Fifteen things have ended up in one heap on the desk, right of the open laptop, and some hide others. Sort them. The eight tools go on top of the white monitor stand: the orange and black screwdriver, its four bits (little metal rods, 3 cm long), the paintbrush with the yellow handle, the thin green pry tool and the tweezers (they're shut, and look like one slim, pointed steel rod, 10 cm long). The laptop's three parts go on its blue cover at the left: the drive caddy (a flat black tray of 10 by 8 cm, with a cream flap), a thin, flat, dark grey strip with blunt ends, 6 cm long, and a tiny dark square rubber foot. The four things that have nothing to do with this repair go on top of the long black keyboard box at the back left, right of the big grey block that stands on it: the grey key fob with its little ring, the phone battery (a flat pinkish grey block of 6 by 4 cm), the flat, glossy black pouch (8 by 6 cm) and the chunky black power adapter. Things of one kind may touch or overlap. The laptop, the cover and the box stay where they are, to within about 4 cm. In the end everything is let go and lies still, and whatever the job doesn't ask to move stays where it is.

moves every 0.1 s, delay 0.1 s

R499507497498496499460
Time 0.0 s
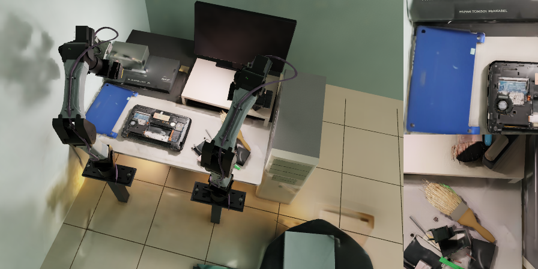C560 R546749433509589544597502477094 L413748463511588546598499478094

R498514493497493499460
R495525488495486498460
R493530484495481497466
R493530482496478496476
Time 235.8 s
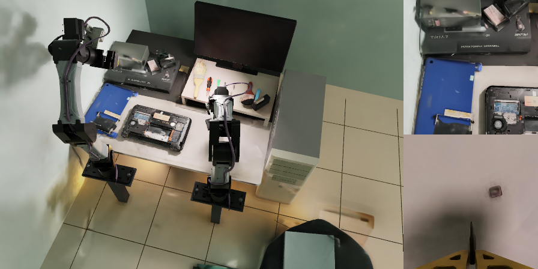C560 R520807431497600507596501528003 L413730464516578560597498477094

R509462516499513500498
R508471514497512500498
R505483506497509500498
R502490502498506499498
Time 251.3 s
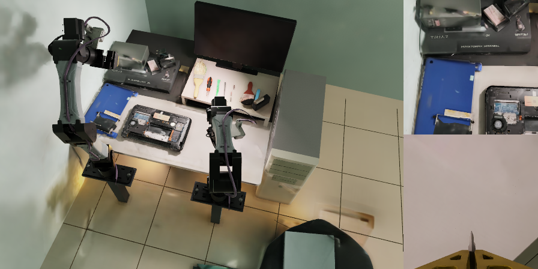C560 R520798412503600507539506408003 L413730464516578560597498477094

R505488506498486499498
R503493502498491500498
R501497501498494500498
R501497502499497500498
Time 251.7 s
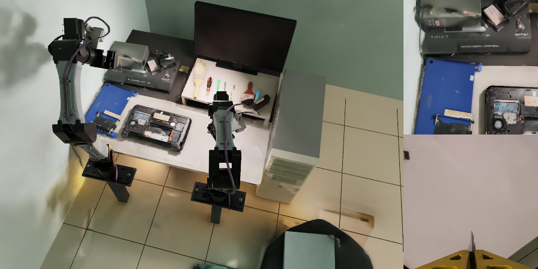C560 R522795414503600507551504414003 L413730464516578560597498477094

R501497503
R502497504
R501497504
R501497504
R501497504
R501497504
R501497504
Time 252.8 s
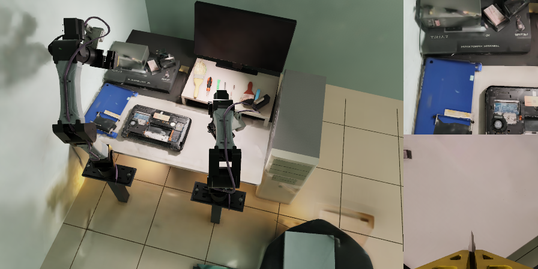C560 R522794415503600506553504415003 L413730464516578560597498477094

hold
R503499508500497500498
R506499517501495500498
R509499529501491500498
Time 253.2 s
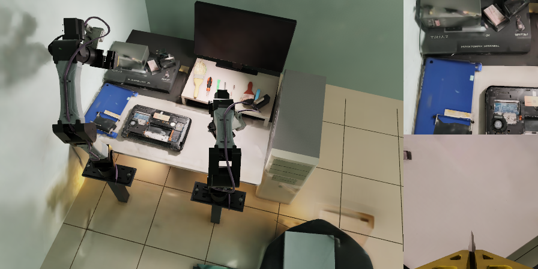C560 R522794415503600506553503416003 L413730464516578560597498477094

R511499538502487500498
R511498545504484499498
R511498547505483499498
R511498547505482499498
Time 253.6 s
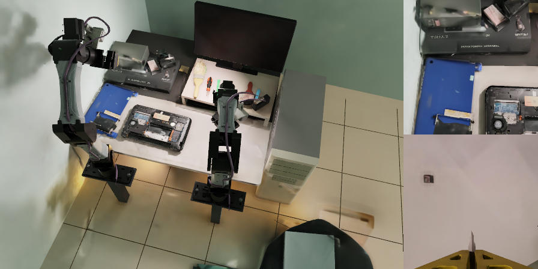C560 R526794426503600505562502421003 L413730464516578560597498477094

R512498547505482499498
R512499547505482499498
R511499547504482499498
R511499547504482499498
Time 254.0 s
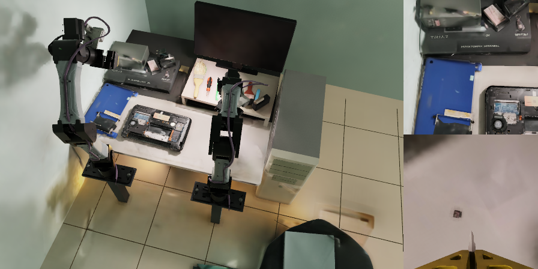C560 R531793440504600508574503432003 L413730464516578560597498477094

R511499547504482500498
R511500546504483500498
R510500545503483500498
R509501545503483499498
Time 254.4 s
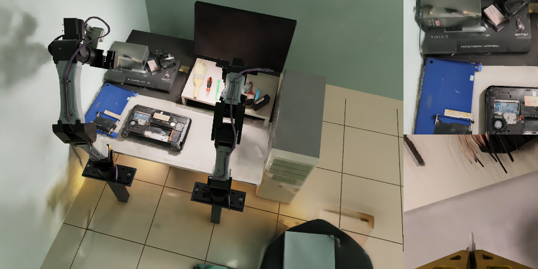C560 R536792455505599512583503445003 L413730464516578560597498477094

R509501544502482499498
R509501542502482499498
R509501541501483500498
R509503540501483500498
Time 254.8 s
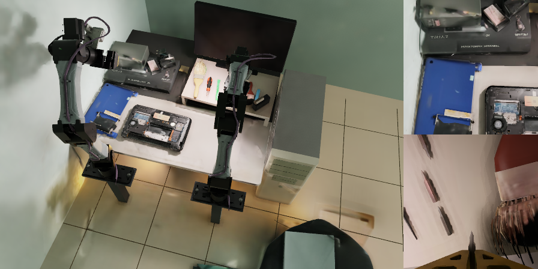C560 R540792470506599516591501459003 L413730464516578560597498477094

R508506540500483500498
R506512535499485500498
R504516530499488501498
R502518522498491502498
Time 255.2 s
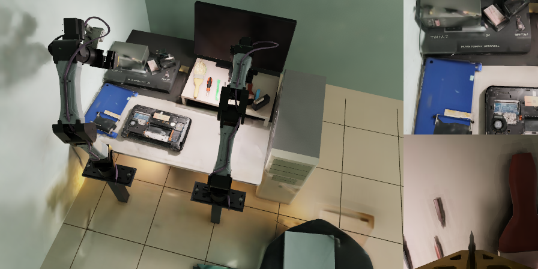C560 R545792484506598519596499473003 L413730464516578560597498477094

R500517517498494502498
R499516513499496502498
R497516510499497503498
R497515509499498503498
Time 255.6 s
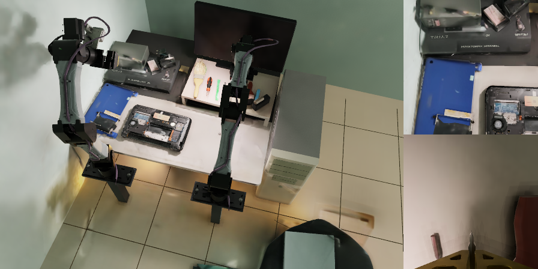C560 R546796490506598518598498478003 L413730464516578560597498477094

R497512509500499503498
R496513506500499503498
R496514505
R496517506
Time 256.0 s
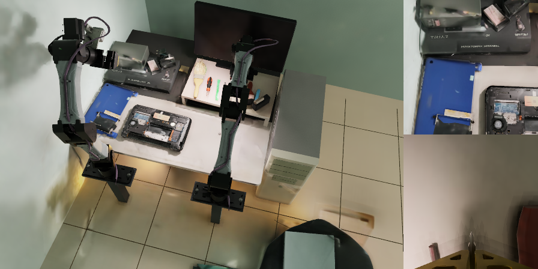C560 R546798491506598518598498479003 L413730464516578560597498477094

R496519506501499503498
R496519506
R497517507501499503498
R497511508502500503498
R497511508502500503498
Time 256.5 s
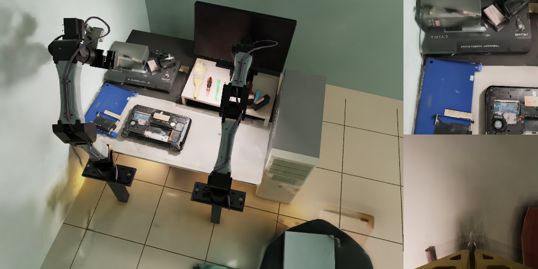C560 R546800490505599516598498480003 L413730464516578560597498477094

R497511508502500503498
R497511508502500503498
R497511508502500503498
R497511508502499503498
R497505508502500502498
R497499508
R497499508502500502514
R498499508502500502514
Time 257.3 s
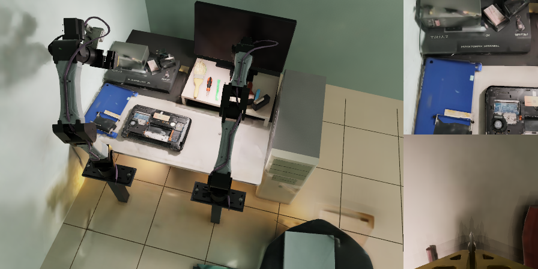C560 R546800490505599516598498480004 L413730464516578560597498477094

R498500509503500502511
R498500509504500502500
R498501510504500501500
R498501510504500501500
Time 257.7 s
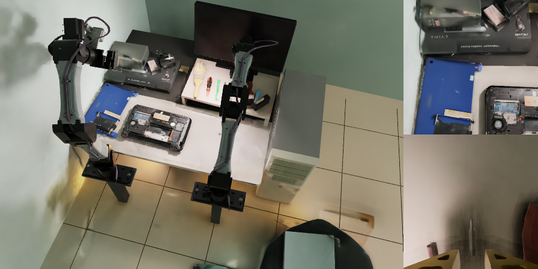C560 R546799490505599515598499480015 L413730464516578560597498477094

R498493508504500501500
R497486507504500501500
R495478497504499501500
R492474486503497502500
R487477473502493502500
R483471465504489502500
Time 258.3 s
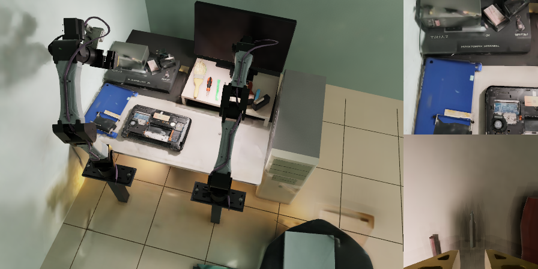C560 R545798488504599514598499481015 L413730464516578560597498477094

R481472464506485501500
R480478468508482501500
R479487470508480502511
R478494470507478502511
